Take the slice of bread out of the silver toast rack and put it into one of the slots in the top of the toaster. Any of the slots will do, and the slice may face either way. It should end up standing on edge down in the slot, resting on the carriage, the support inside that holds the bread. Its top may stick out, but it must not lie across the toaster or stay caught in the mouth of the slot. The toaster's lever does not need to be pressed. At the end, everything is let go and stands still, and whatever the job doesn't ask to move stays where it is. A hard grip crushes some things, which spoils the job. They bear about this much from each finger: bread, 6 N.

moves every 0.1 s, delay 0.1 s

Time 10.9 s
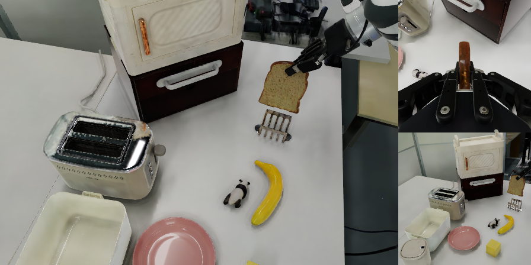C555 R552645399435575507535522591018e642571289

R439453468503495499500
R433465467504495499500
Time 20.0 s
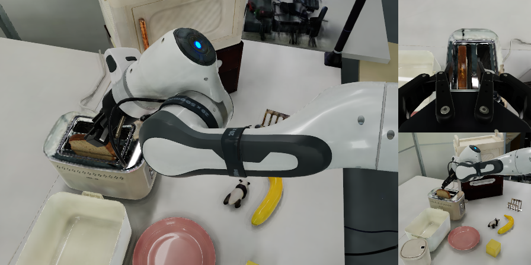C555 R440642348434574512518501598046e590590293

R531487494500499496500
R524496496500500495500
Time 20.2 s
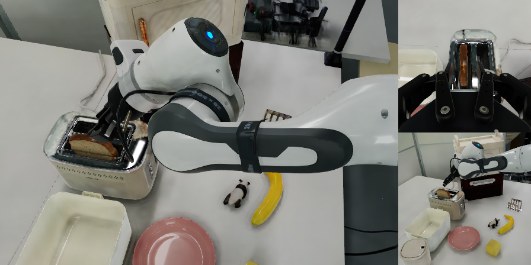C555 R443638347434574511518501598046e594587293

R518501498500500495500
R515503499501500495500
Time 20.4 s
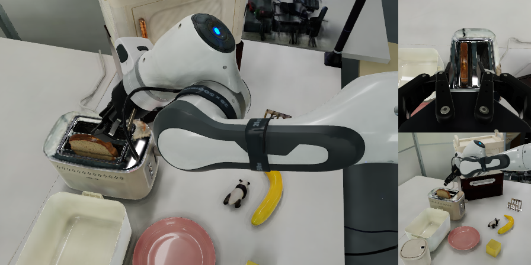C555 R445638346434575511518501598046e595586292

R513503500501500496500
R512502500501500496500
